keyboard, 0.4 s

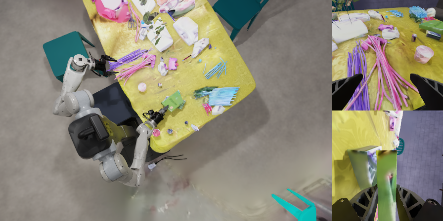R 28 1366 171, 66 20 72, 6 -97 22, 22. L -350 1298 458, 80 59 9, 13 -3 -99, 82. Camera 1429, 1 99 11, 100 -1 0

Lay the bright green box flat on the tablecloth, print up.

R> r3 x10
